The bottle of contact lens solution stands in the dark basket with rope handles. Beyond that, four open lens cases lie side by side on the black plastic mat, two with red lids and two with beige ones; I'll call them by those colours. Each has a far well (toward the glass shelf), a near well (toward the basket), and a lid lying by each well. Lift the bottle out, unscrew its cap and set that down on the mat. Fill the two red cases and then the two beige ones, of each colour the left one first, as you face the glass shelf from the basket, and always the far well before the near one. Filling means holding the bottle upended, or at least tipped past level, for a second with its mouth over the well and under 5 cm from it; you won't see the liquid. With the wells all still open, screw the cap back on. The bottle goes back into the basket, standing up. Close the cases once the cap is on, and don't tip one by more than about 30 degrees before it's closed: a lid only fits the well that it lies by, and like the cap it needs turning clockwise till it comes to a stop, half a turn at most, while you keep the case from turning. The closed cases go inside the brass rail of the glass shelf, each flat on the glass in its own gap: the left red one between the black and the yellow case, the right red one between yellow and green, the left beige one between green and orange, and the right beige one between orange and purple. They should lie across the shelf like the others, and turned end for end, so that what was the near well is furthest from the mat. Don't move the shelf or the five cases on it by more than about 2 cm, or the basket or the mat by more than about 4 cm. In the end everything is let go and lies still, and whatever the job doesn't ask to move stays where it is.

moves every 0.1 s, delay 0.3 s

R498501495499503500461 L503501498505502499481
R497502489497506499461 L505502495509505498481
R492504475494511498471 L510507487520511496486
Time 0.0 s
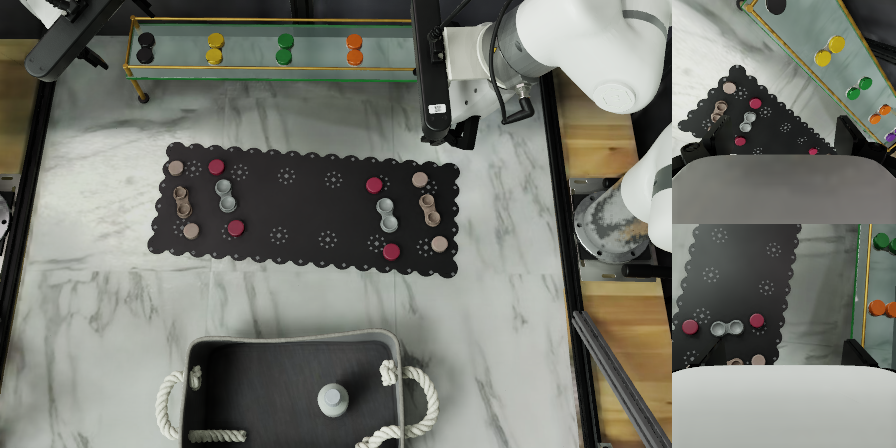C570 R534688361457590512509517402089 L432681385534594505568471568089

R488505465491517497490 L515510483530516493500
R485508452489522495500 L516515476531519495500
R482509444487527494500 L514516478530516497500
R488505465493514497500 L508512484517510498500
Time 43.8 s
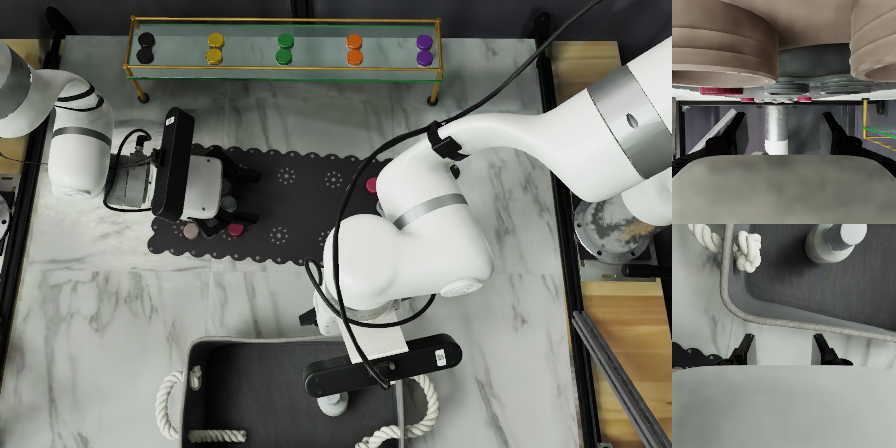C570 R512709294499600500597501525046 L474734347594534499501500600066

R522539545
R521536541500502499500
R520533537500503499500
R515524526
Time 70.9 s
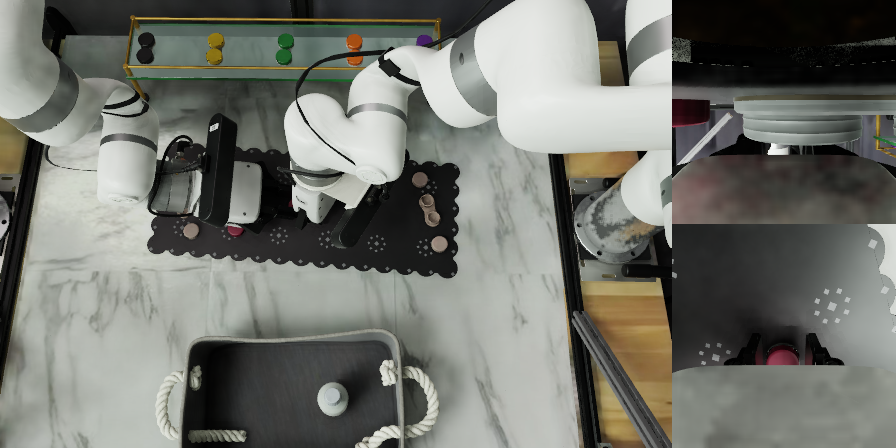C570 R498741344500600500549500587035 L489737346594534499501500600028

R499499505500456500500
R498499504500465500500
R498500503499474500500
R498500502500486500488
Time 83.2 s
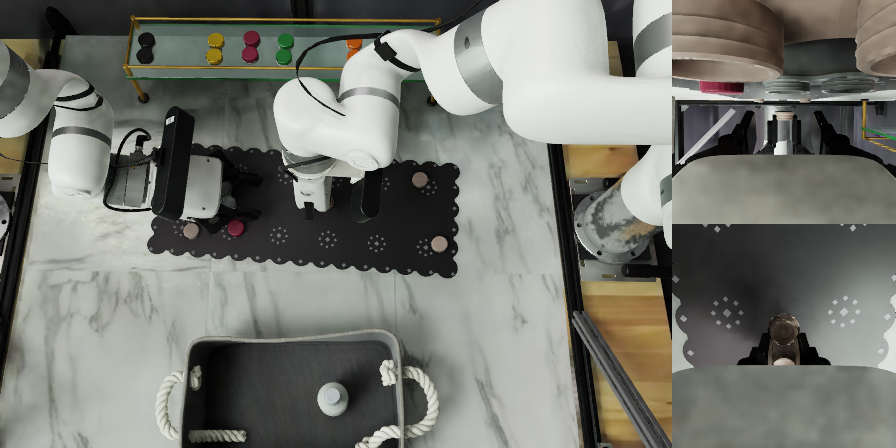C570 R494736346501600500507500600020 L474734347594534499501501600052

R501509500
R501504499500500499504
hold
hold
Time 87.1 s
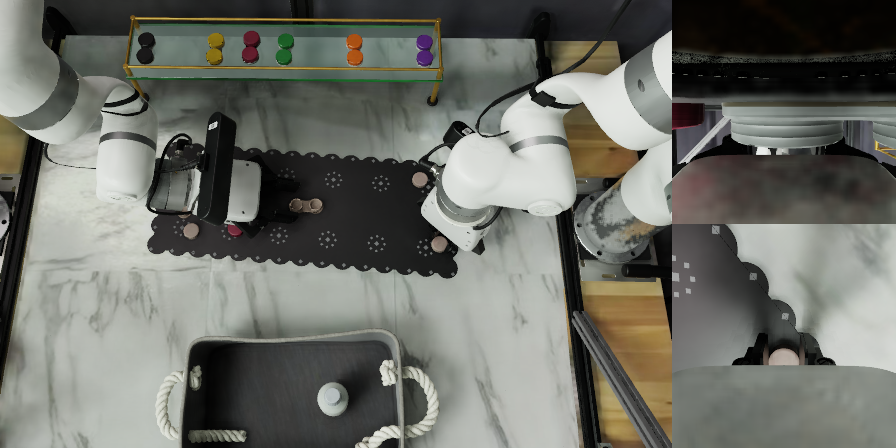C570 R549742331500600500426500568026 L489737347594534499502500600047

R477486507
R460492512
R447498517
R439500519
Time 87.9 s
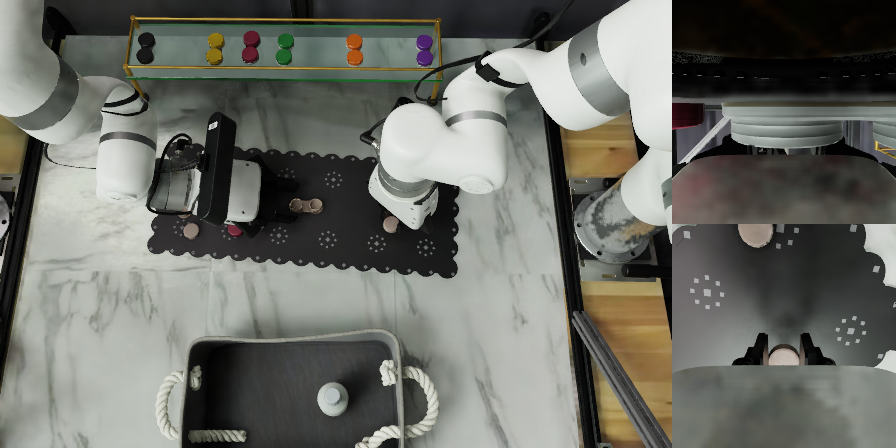C570 R529736338501600500426501567026 L489737347594534499502500600047

R453499515
R472504509
R487509504
R497507501
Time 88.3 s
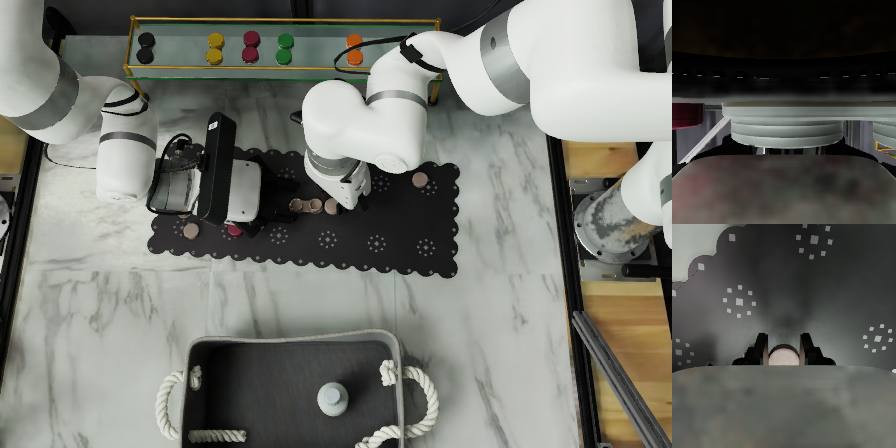C570 R503736346501600500426501568026 L489737347594534499502500600047

R499502501
hold
hold
hold
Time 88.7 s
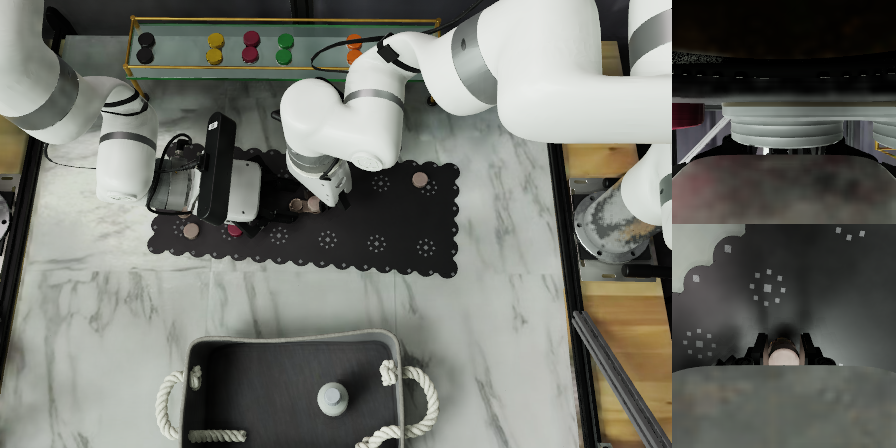C570 R498738348500600500426500568026 L489737347594534499502500600047

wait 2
R500502500
R500504500
R500505500
R501504500
R501503500 L500500500500499500469
R500503500 L500499500500500500469
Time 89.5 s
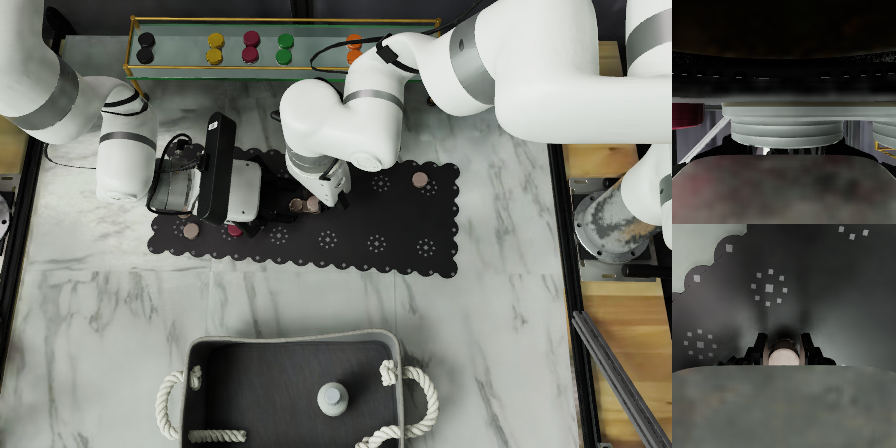C570 R497739348500600500426500568026 L489737347594534499502500600047

R500503500 L500499498500501500478
R501503500 L500499500500499500495
R501503500500509500500 L501499500500499500495
R502503499500517500500 L501499500500500500495
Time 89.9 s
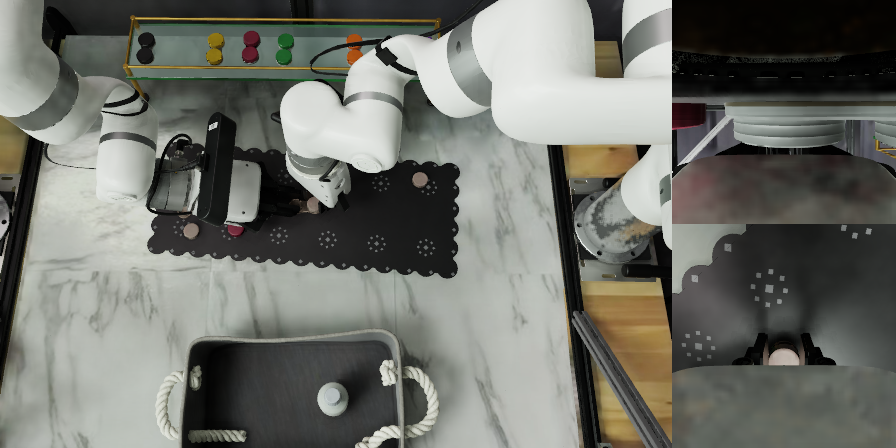C570 R497740348500600500426500568026 L488737347594535498502500600021

R503503498500524499500 L501500500500500500505
R503503497500529499500
R503503497500533500500
R503503496500537500500
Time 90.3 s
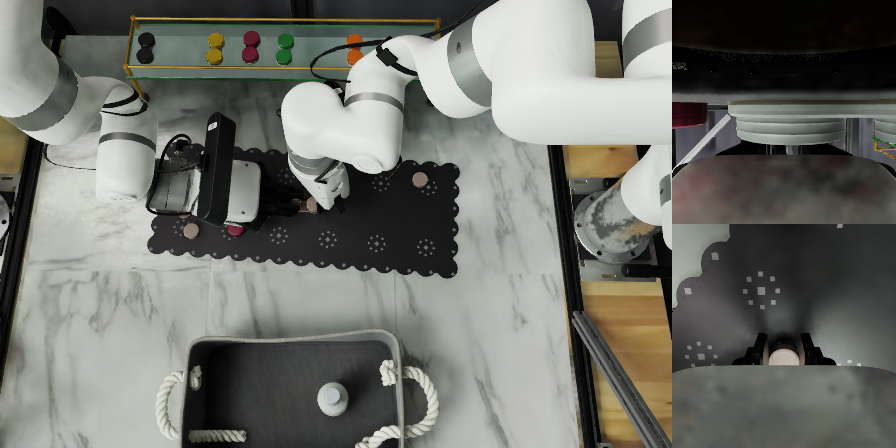C570 R497740348500600500441500580026 L488737347594535499501500600021

R502502496500539499500
R502502496500541499500
R501502496500539500500
R500502496500537500500
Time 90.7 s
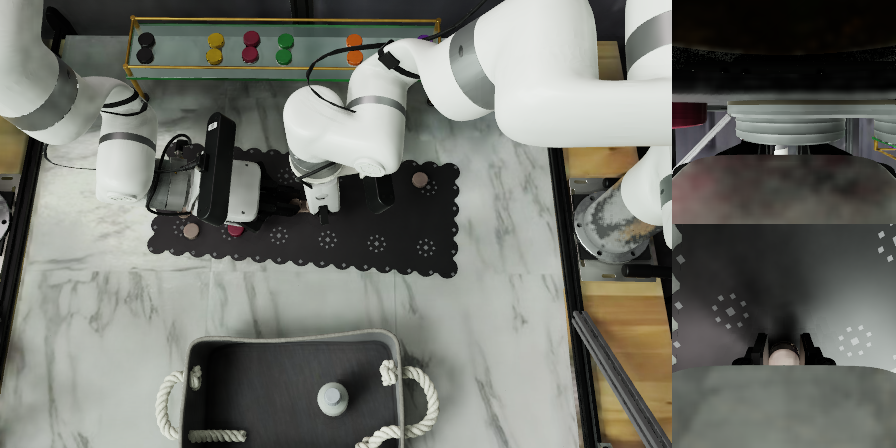C570 R498740347500600500492500600026 L488737347594535499501500600021

R499501496500534500500
R499500497500531500500
R499500498500525500500
R498500498500520500500
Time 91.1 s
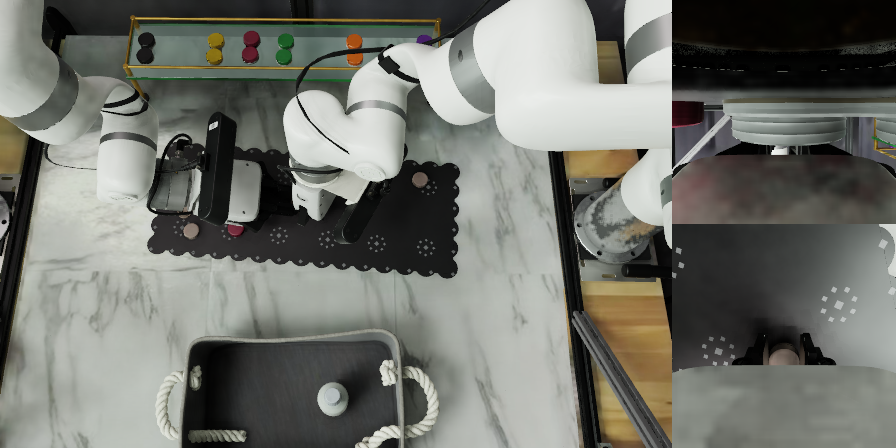C570 R498741345500600500551500586026 L489737347594535499501500600021

R499501498500510500500
hold
hold
hold
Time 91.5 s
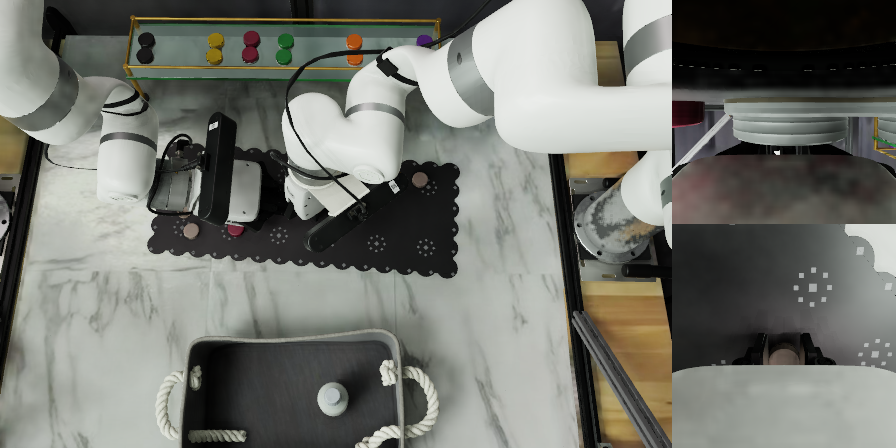C570 R497741345500600500577500564026 L489737347594535499501500600021

R500500500500500500514
R500500500500500500508
R501499500500488500505
R501499501500476500500
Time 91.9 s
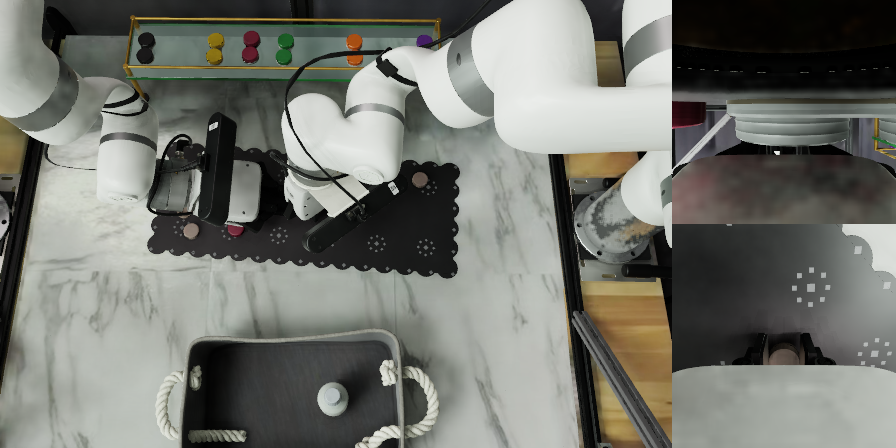C570 R497741344500600500577500563027 L489737347594535499501500600021

R502499503500466500500
R503499504500458500500
R502499505500454500500
R501500506500451500500
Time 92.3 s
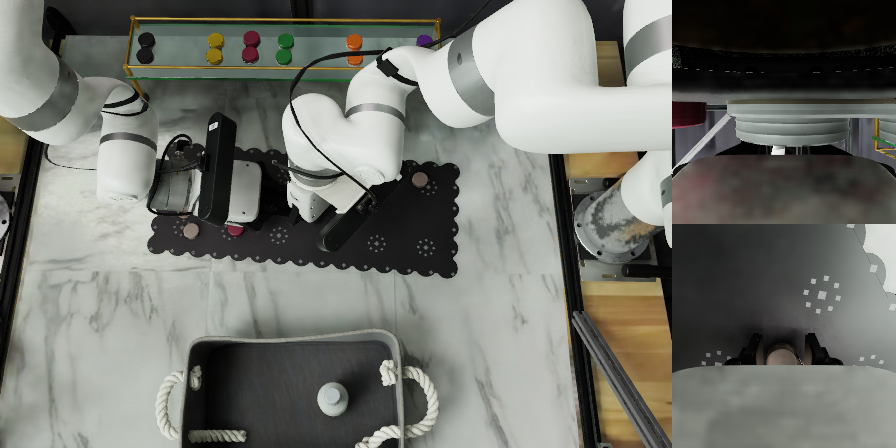C570 R497741344500600500557500582034 L489737347594535499501500600021

R500500506500454500500
R499499505500457500500
R498499504500466500500
R498499503500473500500
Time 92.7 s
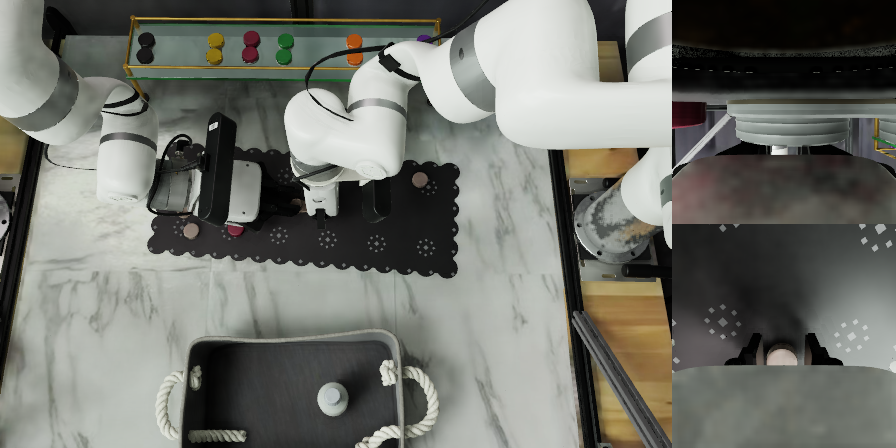C570 R498741346500600500488500599034 L489737347594535499501500600021

R499500502500486500488
R499499501500498500488
R500500501500500500491
hold
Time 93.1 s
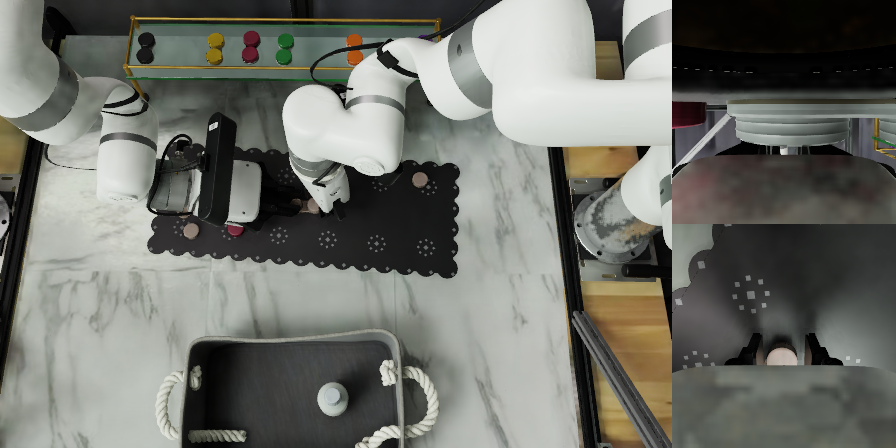C570 R498741347500600500443500582033 L489737347594535499501500600021

R501501500500512500500
R501502499500524500500
R501501497500534500506
R502501496500541500500
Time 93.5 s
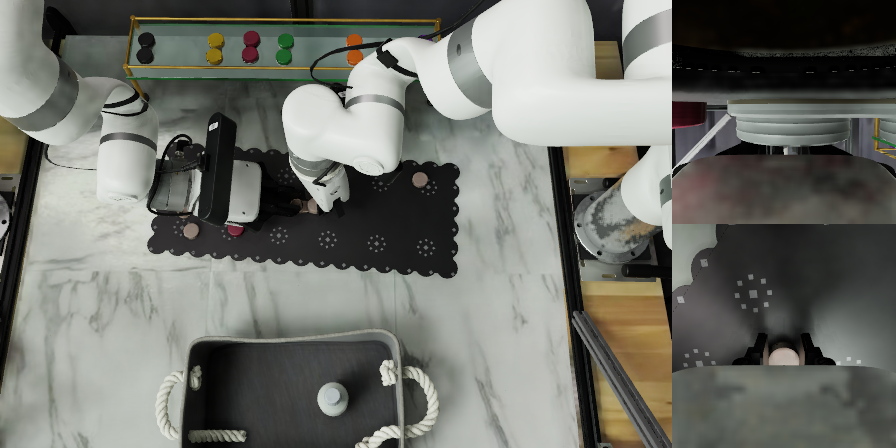C570 R498741348500600500446500584026 L489737347594535499501500600021

R501501496500546500504
R500501496500549500500
R500500496500546499500
R499500496500543499500
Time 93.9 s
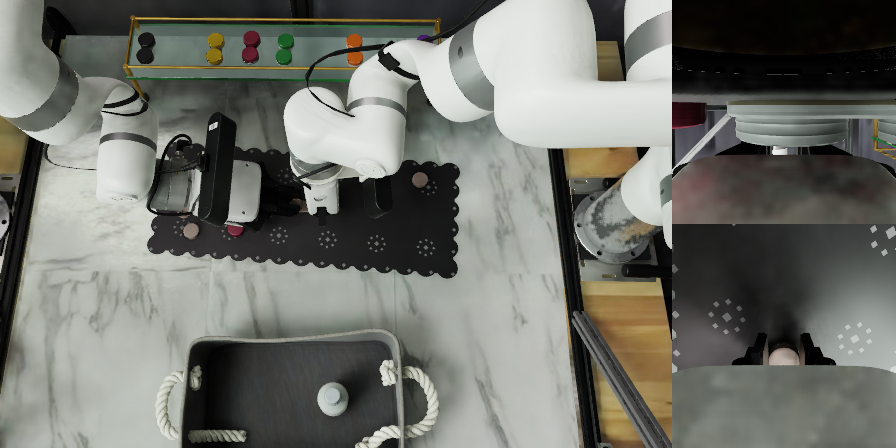C570 R498741346500600500500500600026 L489737347594535499501500600021

R498501497500536500500
R498501499500528500500
R500500500500514500500
hold
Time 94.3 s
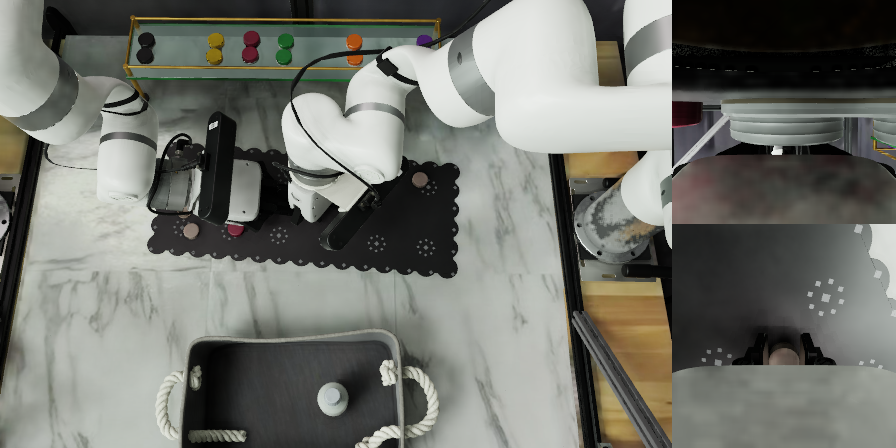C570 R497741344501600500565500576026 L489737347594535500501500600021

hold
hold
hold
hold
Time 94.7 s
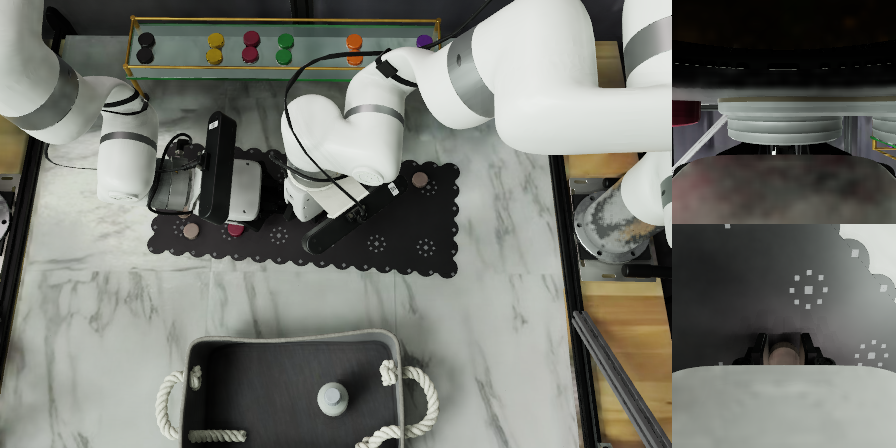C570 R497741344500600500577500564026 L489737347594535500500500600020

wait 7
L499500498500501500526
L499500498500501500526
L492498500499500500519
L486496501500500500505
R500496500500495500500 L469493502
R500492500500489500500 L455490502
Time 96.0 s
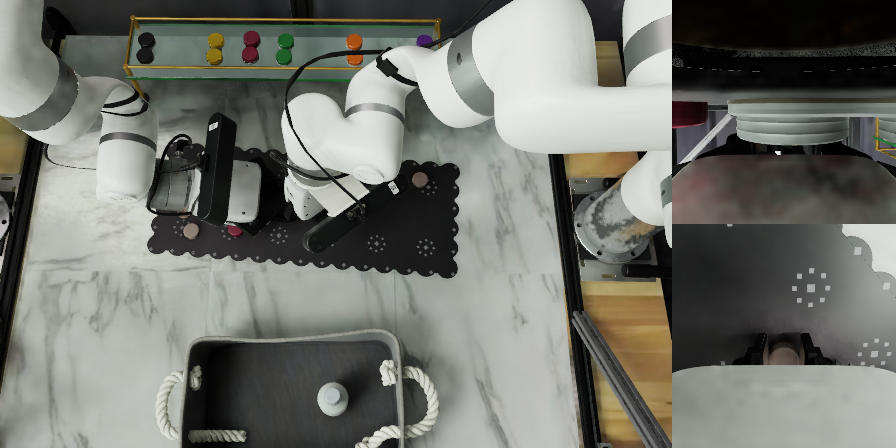C570 R497741344500600500577500563026 L489737346594535499502500600042

R498492502500475500500 L448490502
R498495503500463500500 L448489501
R497497504500455501500 L462492501
R497497505499449501500 L476496501
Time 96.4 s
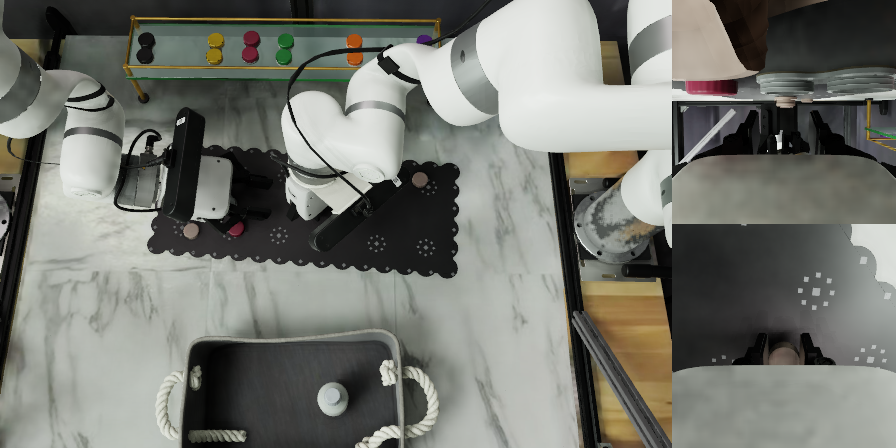C570 R498739344501600500567499575026 L475733347594534499502500600046

R497497505500448500500 L489498501
R497498505500448500500 L496500501
R496499504500447500500
R495499504500449500500
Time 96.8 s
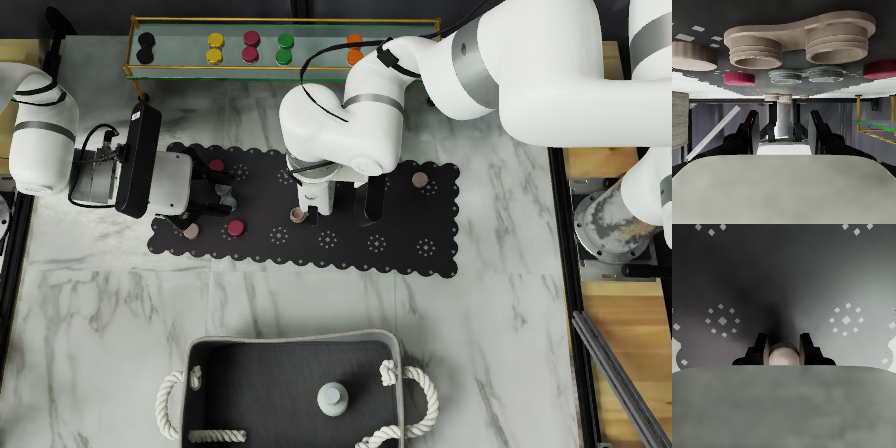C570 R497738346500600500498500600026 L462731347594535499502500600046

R491499503499448500500
R489500502499448500500
R487500501500448501500
R486501500500447501500
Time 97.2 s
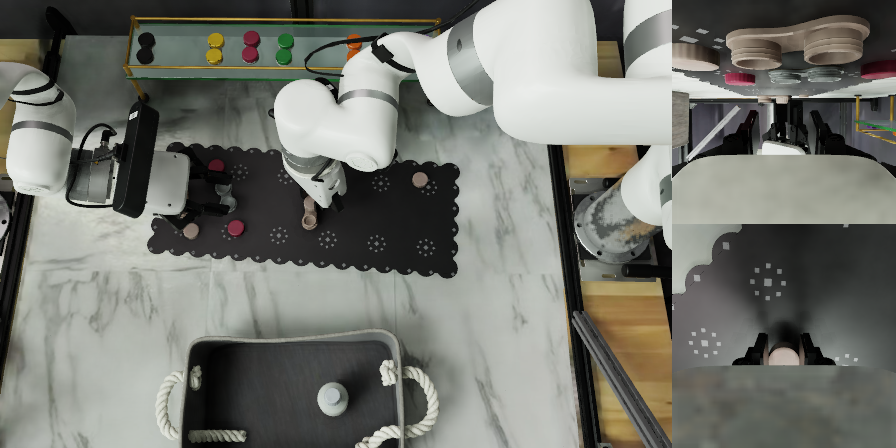C570 R496738348501600500424501565026 L461730347594535499502500600046

R485501499500447500500
R486501499500448500500
R487501499499455501500
R489501499499461500500
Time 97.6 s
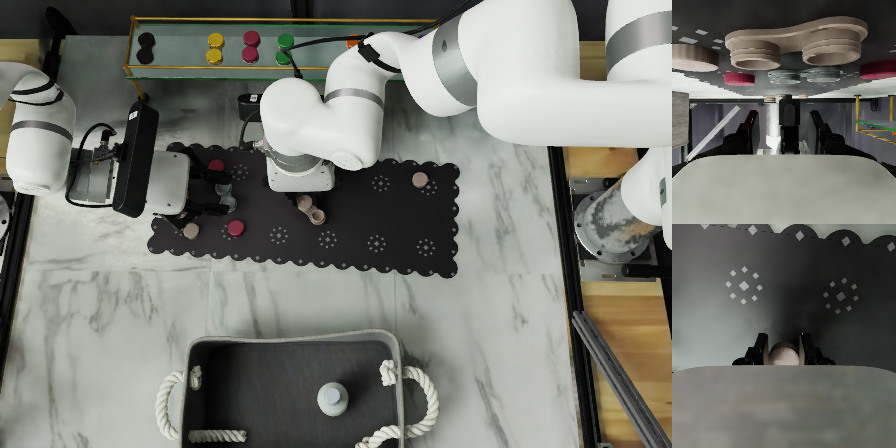C570 R491738348501600500401501487026 L461730347594535499502500600046

R493505500500475500500
R495509499500488501500
R499507499500495500500
R500502499
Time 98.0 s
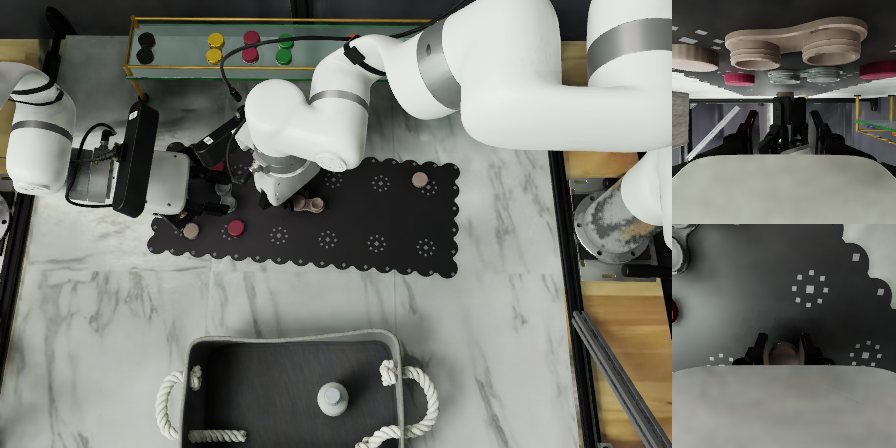C570 R486739348501600500429500430026 L461730347594535499502500600046

hold
hold
R500500499500499500515
R500500499500499500515
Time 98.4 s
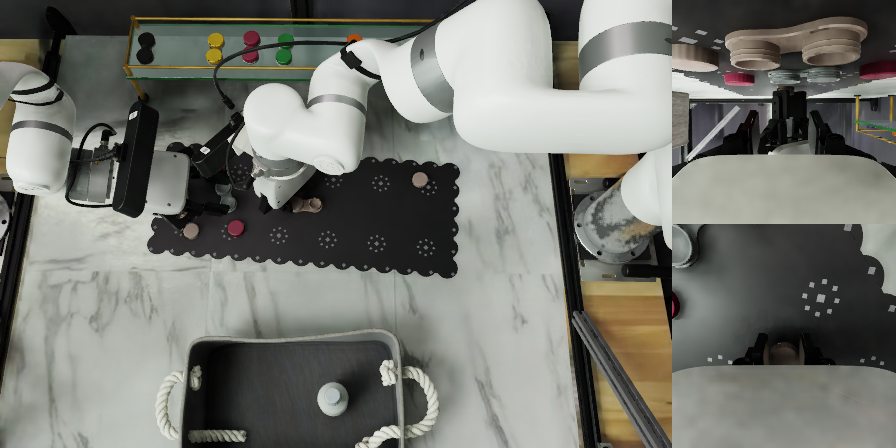C570 R486741348500600500434500425026 L461730347594535499502500600046

R500492500500500500511
R501485500
R509484503500507501500
R519488505500513500500
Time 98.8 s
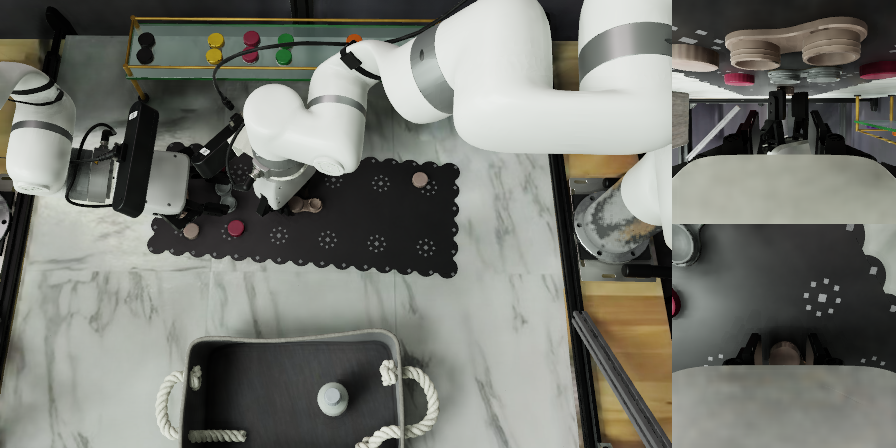C570 R486741348501600500435500424038 L461730347594535499502500600046

R537494509500521500500
R550498512501529500500
R563501514500534499500 L506501499
R567501514500537499500 L512502499
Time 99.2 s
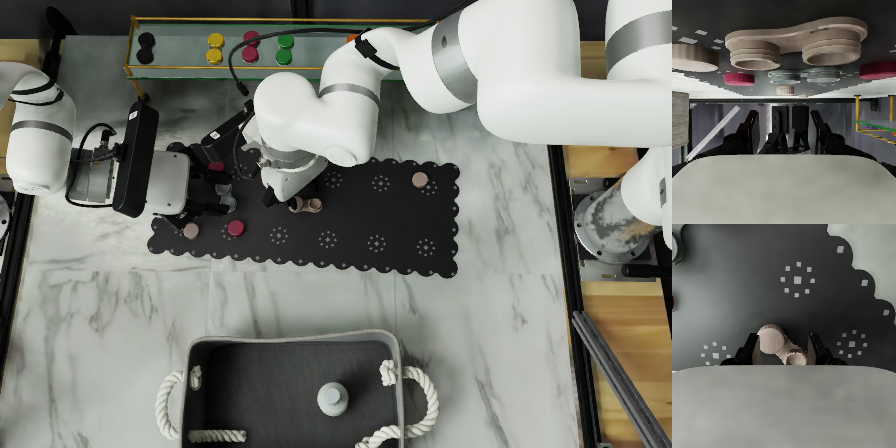C570 R491735349500600500424500435039 L461730347594535499502500600046

R569501515500538499500 L526506499
R568501515500537499500 L537509500
R560501513500532499500 L542509499
R551501510500526500500 L543509499
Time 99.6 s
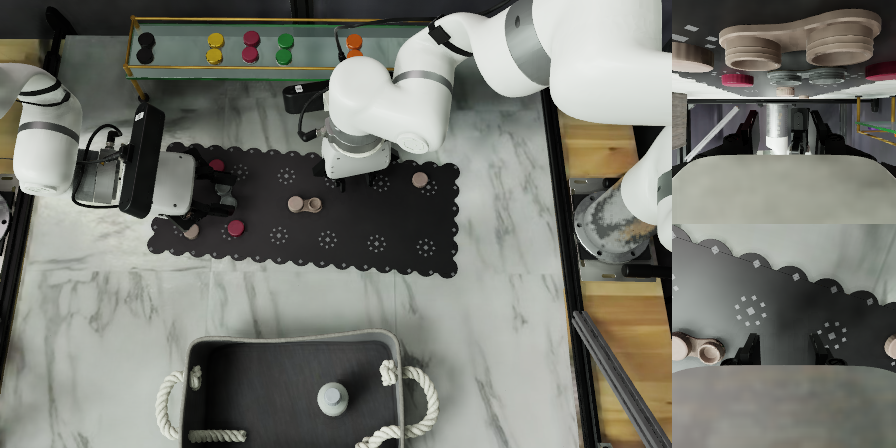C570 R516735355500600500401500485039 L465731347594535499501500600046

R534500507500518500500 L536507499
R521500504500510500500 L529505499
R509500502500504500500 L521504499
R503500500 L517503499
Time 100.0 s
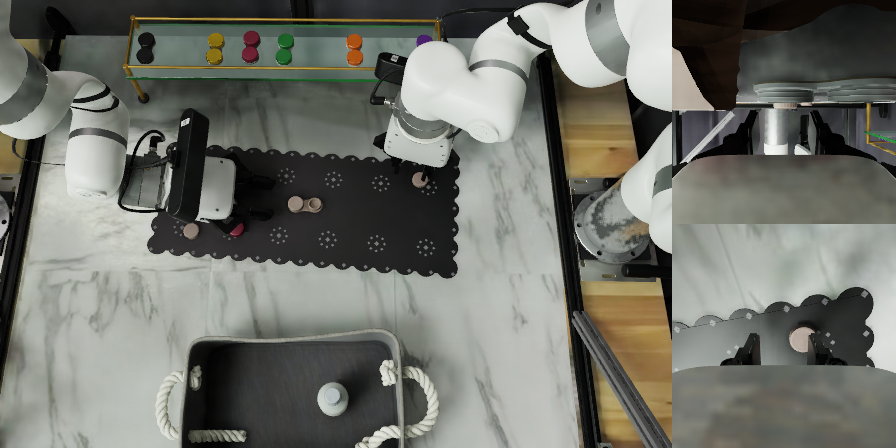C570 R538735360501600500404500529039 L480736347594535499501500600046

L509501499
L503499499
L500500500
hold
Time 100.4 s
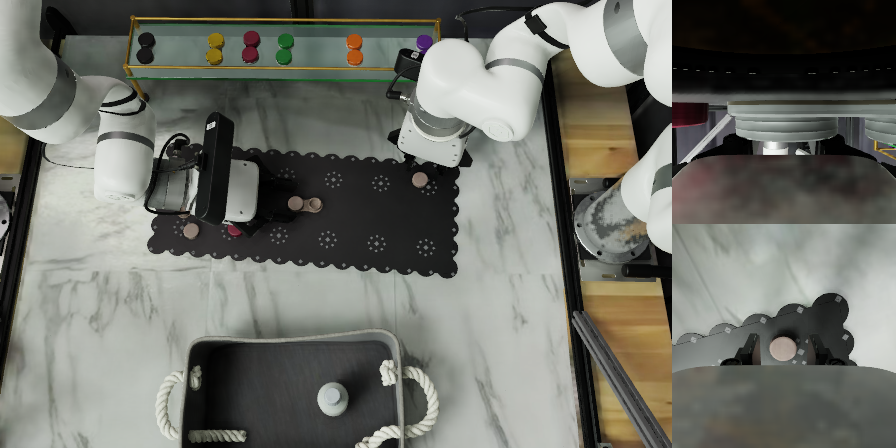C570 R542735361501600500406501535039 L488737347594535499501500600046

R500506501
R500513501 L500500501
R502517500
R503517499
R502510499500500500481
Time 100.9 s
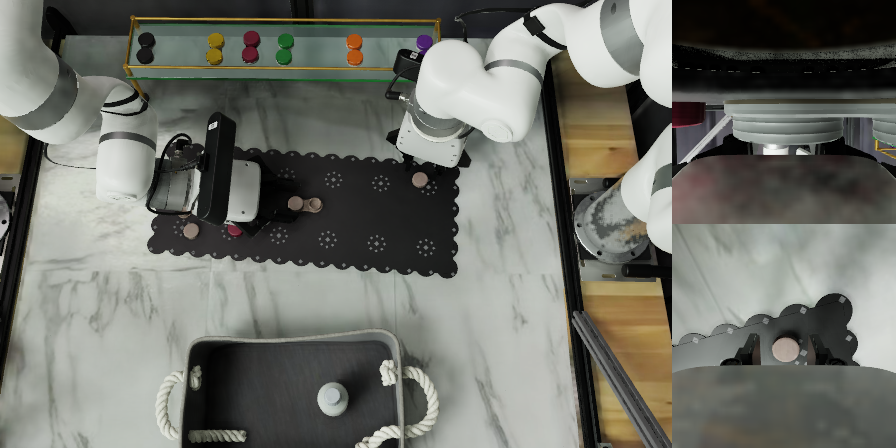C570 R541737361500600500406500535039 L488737347594535499502500600046

R502503500500500500481
R501500500500500500487
R500501500500500500495
R500494500500500500495
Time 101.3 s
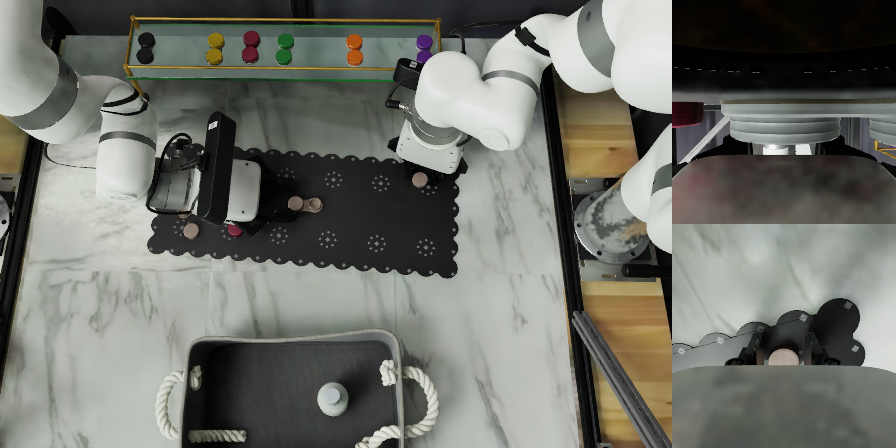C570 R542742361500600500406500535034 L488737347594535499502500600046

R500488500500500500495
R491485498500502500505
R483485496500504500500
R466490493500507501500
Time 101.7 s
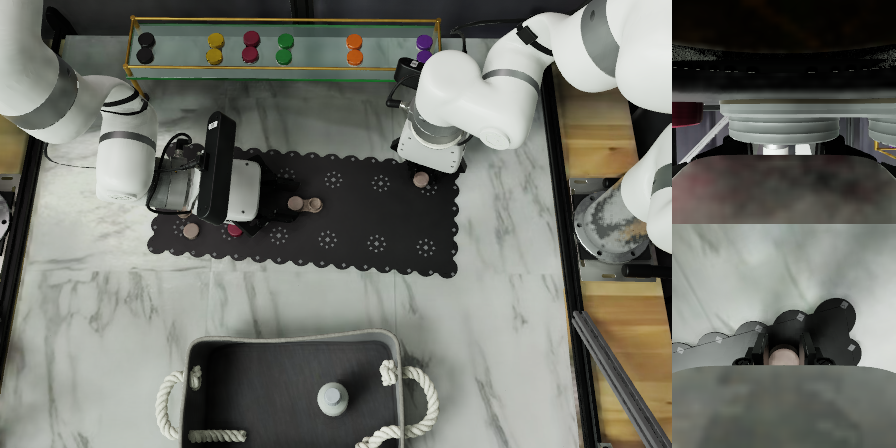C570 R542740361501600500406501535026 L488737347594535499502500600046

R455496489500510501500
R447500486500511500500
R442500484500512500500
R441499484500512501500
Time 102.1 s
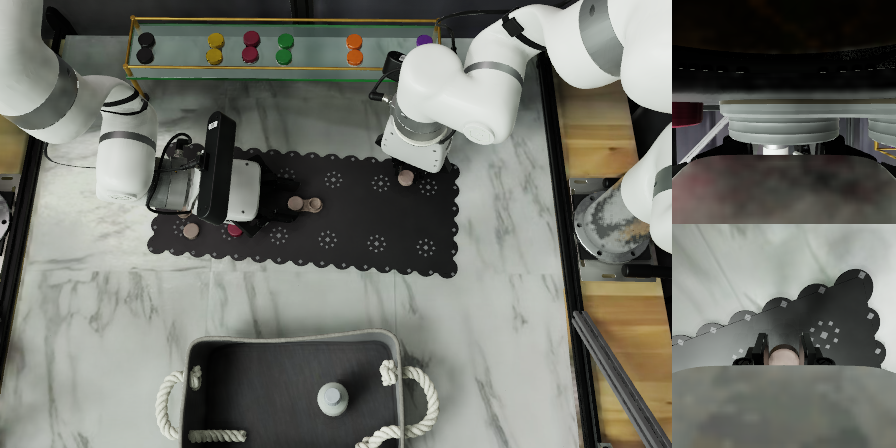C570 R535736359501600500409501542025 L488737347594535499502500600046

R441499485501511501500
R452500488501509501500
R462500490500507501500
R478504495500504500500
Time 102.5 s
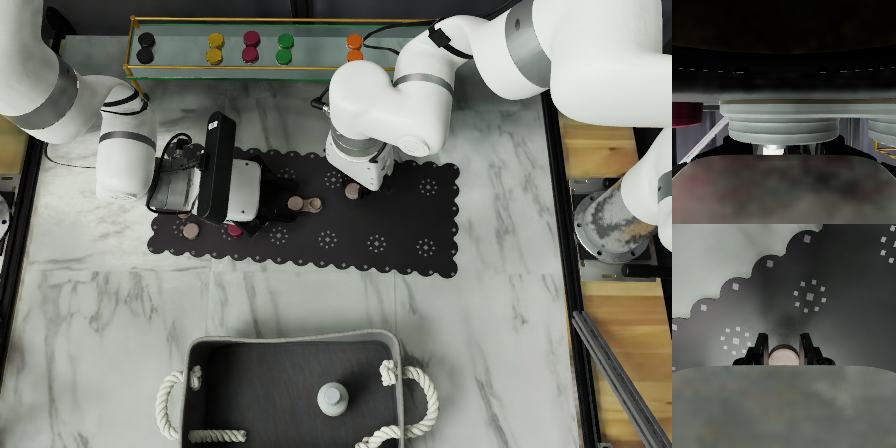C570 R510736352501600500421501561025 L488737347594535499502500600046

R489509498
R497507499
R500502499
hold
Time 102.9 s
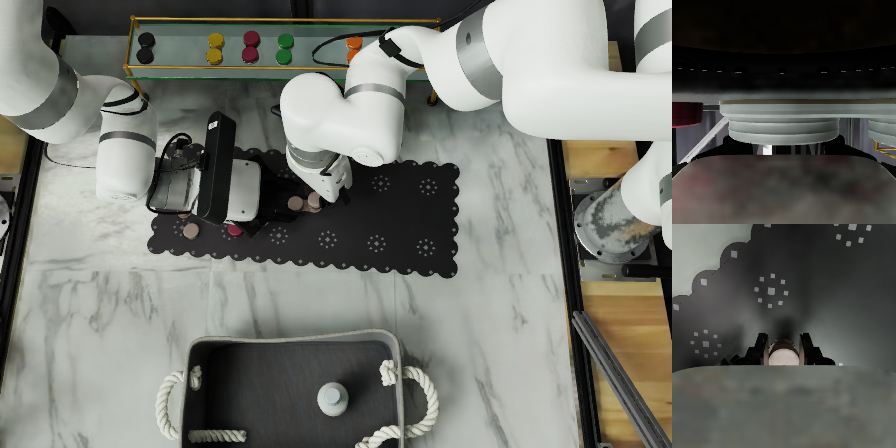C570 R497737349501600500426500568025 L488737347594535499502500600046

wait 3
R500502500
R500504500
R500505500
R500505500
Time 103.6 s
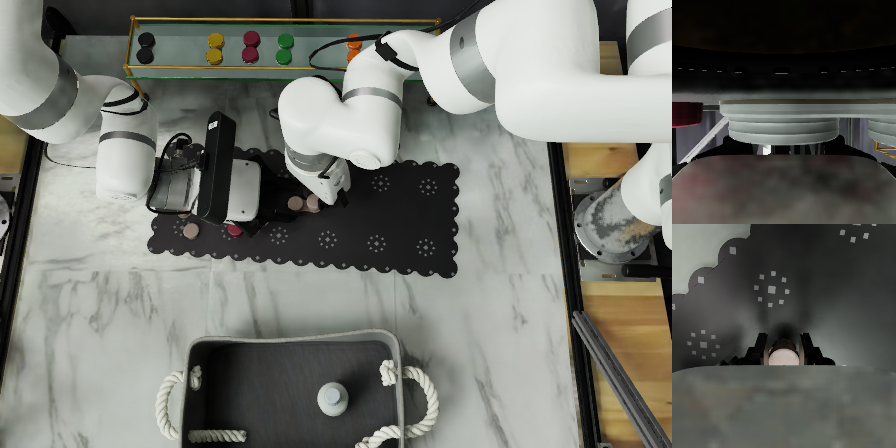C570 R497738349501600500426500568025 L488737347594535499502500600046

R500503500 L500500500500500500473
R500502500 L500499500500500500473
R500502500 L500499500500500500481
R500503500 L500499500500500499494
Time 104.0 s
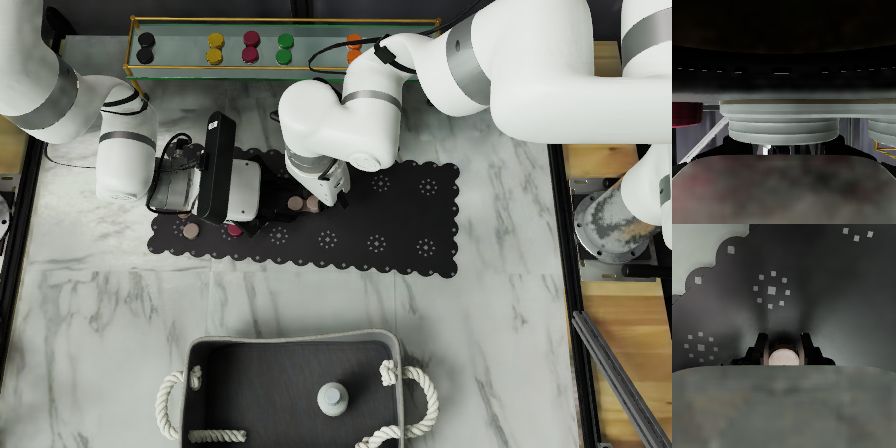C570 R497740349501600500426500567025 L488737347594535499502500600042

R501503500500509500500 L500500500500500499494
R502503499500517500500 L500500500500500500494
R503503498500524500500 L500499500500500500504
R503503498500529500500
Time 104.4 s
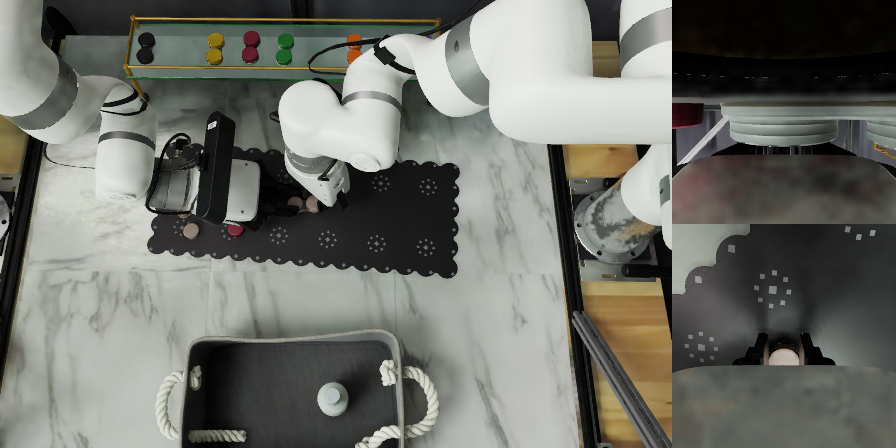C570 R497740349500600500426500567025 L488737347594534499502500600026

R503503497500534499500
R503502496500538499500
R502502496500539500500
R502502496500540500500
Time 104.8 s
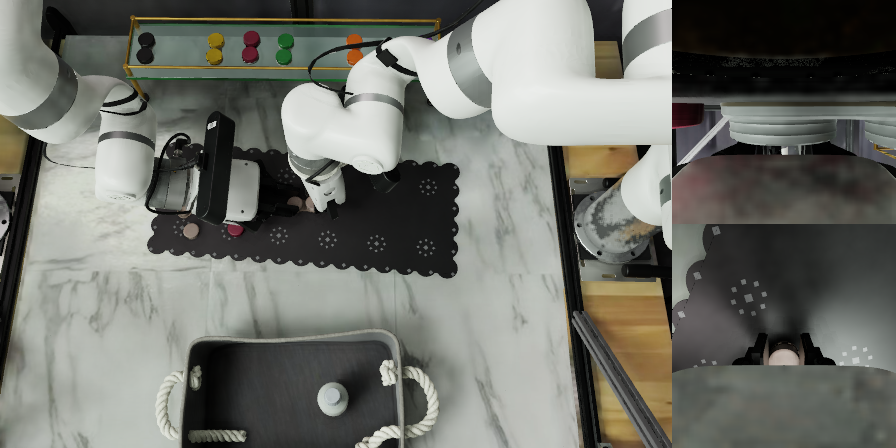C570 R497740348500600500462500593026 L488737347594534499501500600026

R501501496500539500500
R499501497500538500500
R499501497500534500500
R499500497500530500500
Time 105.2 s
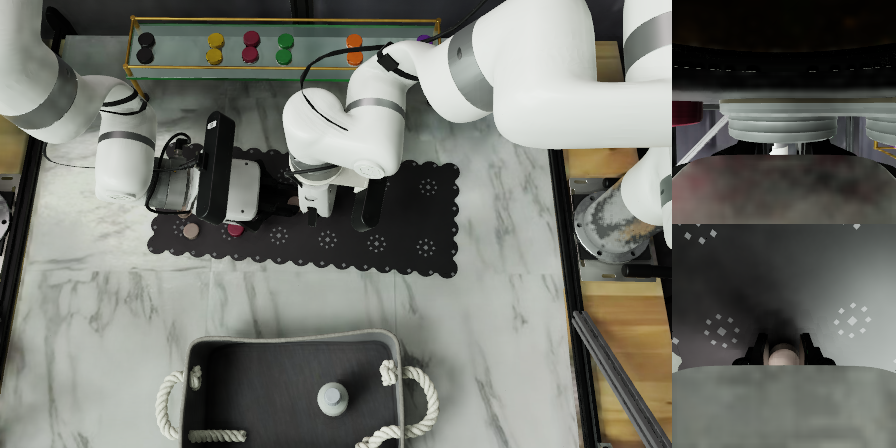C570 R498741346500600500524500597026 L488737347594534499501500600026

R499500498500524500500
R499501499500520500500
R500501499499510500500
hold
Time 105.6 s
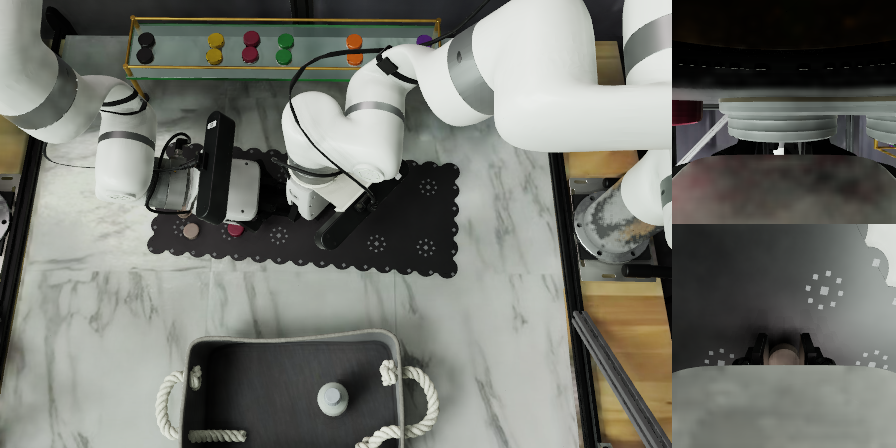C570 R497741345500600500568500573026 L488737347594534499501500600026

hold
hold
R500500500500501499514
R500500500500501499508
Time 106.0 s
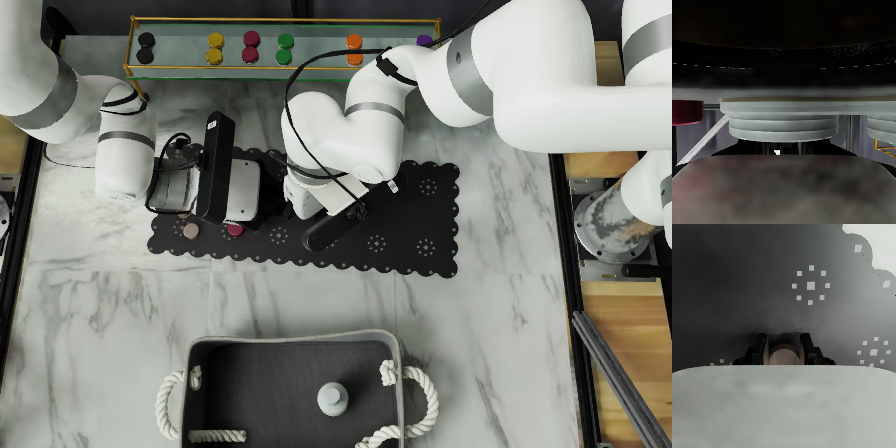C570 R497741345500600500577500564026 L488737347594534499502500600026

R500500501500488500500
R501499502500476500500
R502499503500467500500
R502499504500459500500
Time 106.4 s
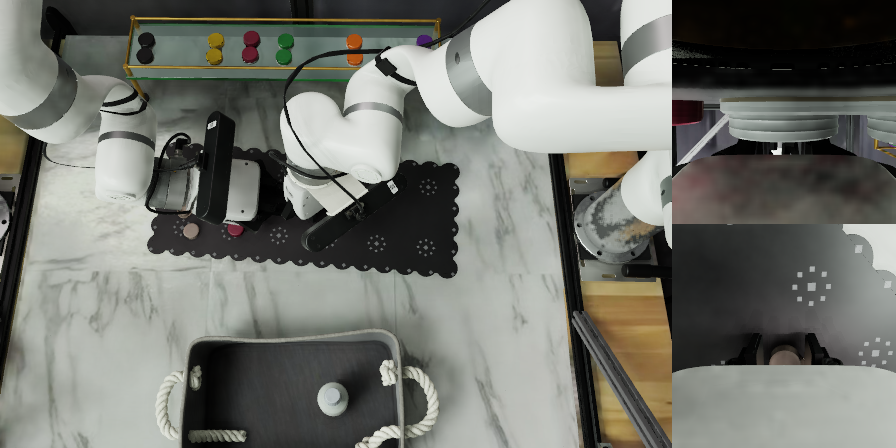C570 R497741345501600500575500567034 L488737347594534499502500600026

R502500505500454500500
R501499505500451500500
R500499504500455500500
R499499504500457500500
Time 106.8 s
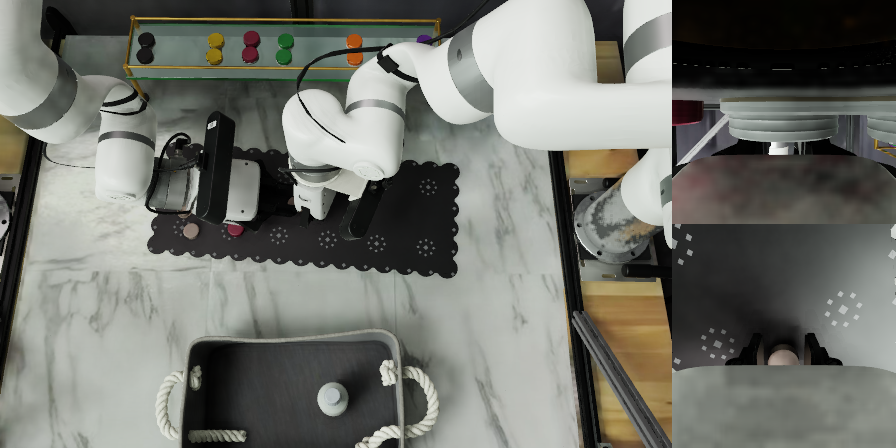C570 R498741346500600500535500594034 L488737347594534499502500600026

R498499504500465500500
R498500503500473500500
R499500502500486500488
R499499501500498499488
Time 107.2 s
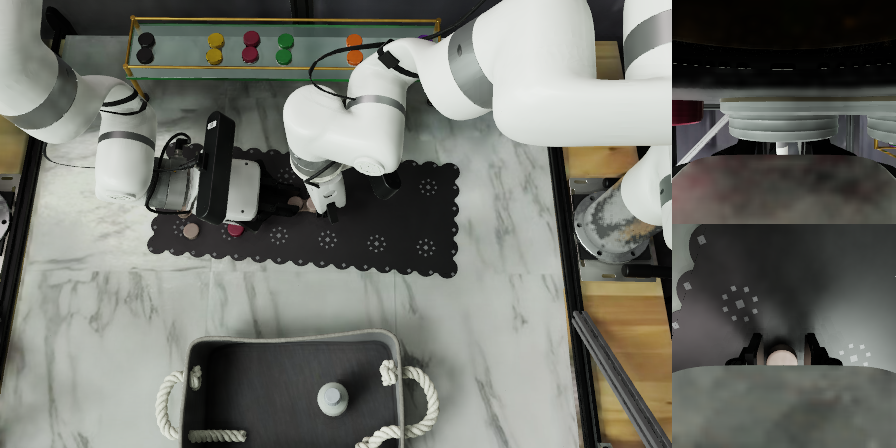C570 R498741348500600500457500590034 L488737347594534499502500600026

R499499500500501499491
hold
R500501499500512500500
R501501499500524500500
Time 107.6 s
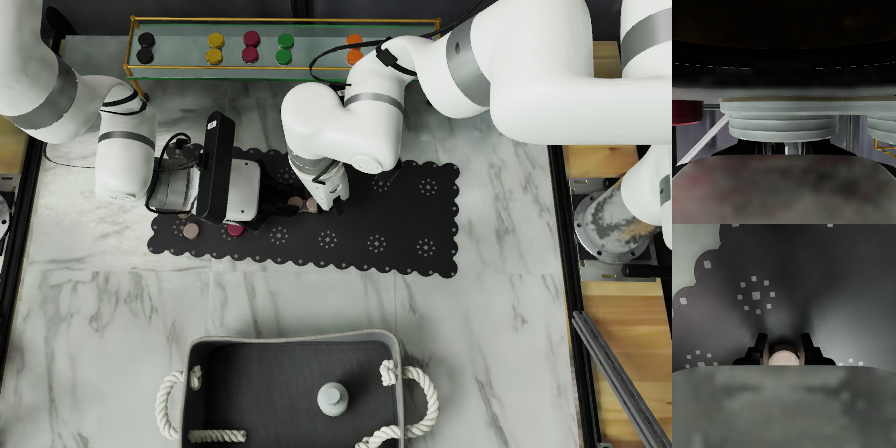C570 R498741348501600500442500581026 L488737347594534499502500600026

R501501497500534500506
R501500496500542500500
R501500495500546500504
R500500495500549500500
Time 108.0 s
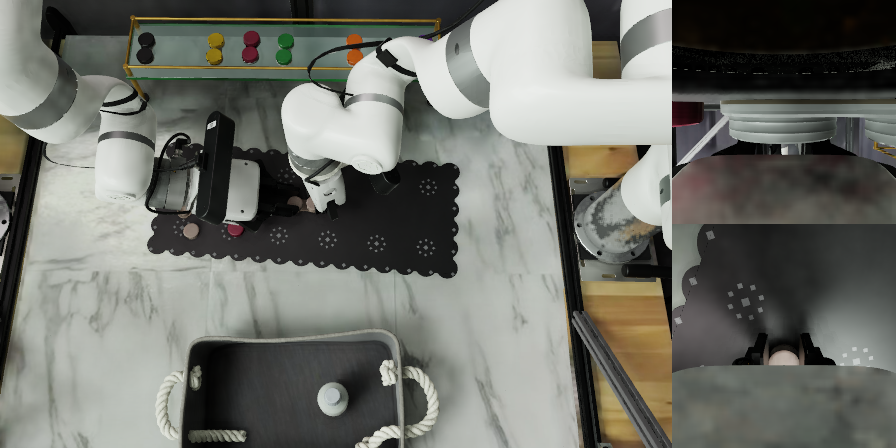C570 R498741348501600500458500591026 L488737347594534499501500600026

R499500495500547499500
R498500497500544499500
R498500499501535500490 L501500498
R498500499501527500490 L501500498
